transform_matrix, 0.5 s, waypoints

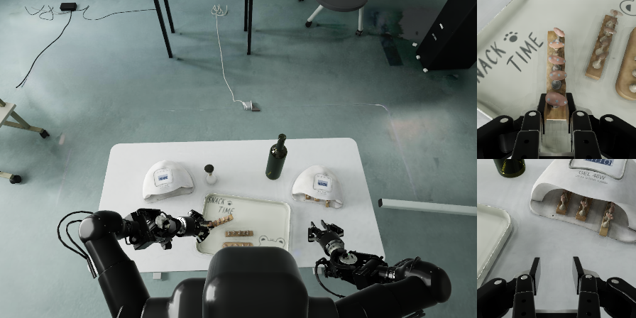R 339 -309 74, 72 13 -68, 18 -98 0, 39. L 334 126 47, 25 -60 -76, -91 -41 2, 22. Camera 13 0 1235, 47 1 -88, 2 -100 0
right matrix: 0.674 0.178 0.717 0.339 0.123 -0.984 0.128 -0.309 0.729 0.002 -0.685 0.074; gripper: 0.039
left matrix: 0.322 -0.913 0.249 0.334 -0.693 -0.406 -0.596 0.126 0.645 0.019 -0.764 0.047; gripper: 0.022

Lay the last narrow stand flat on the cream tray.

right matrix: 0.673 0.177 0.718 0.339 0.123 -0.984 0.128 -0.308 0.730 0.002 -0.684 0.074; gripper: 0.040
left matrix: 0.009 -1.000 -0.007 0.352 -0.755 -0.003 -0.656 0.048 0.656 0.011 -0.755 0.043; gripper: 0.010
